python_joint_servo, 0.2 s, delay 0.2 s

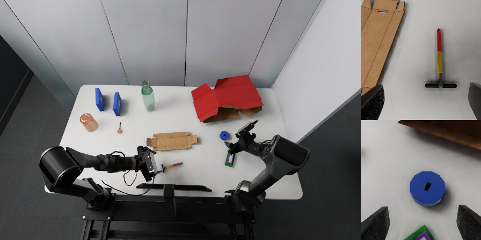R joints -31 98 -21 -83 -44 24, 284 -298 57, 60 43 -67, 59 -81 0, 69. L joints -42 86 -11 40 -30 -16, 156 77 62, 28 -65 -71, -93 -37 -3, 86. Camera -158 -40 978, 51 1 -86, 2 -100 0
right.servo_j([-0.536, 1.719, -0.363, -1.452, -0.761, 0.411])
right.gripper.move(0.069)
left.servo_j([-0.726, 1.499, -0.185, 0.697, -0.522, -0.279])
left.gripper.move(0.086)

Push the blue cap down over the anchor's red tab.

right.gripper.move(0.068)
left.servo_j([-0.775, 1.554, -0.213, 0.734, -0.537, -0.297])
